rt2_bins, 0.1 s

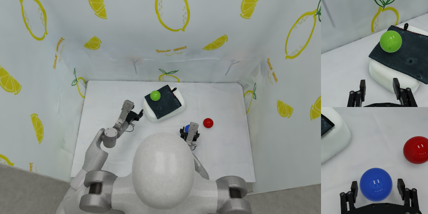R 362 -133 47, 79 -18 -59, -23 -97 0, 69. L 441 167 134, 79 -36 -50, -41 -91 0, 49. Camera -43 8 1288, 40 2 -92, 5 -100 -1

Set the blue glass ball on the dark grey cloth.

0 130 127 125 128 128 128 0 128 128 128 128 128 128 78
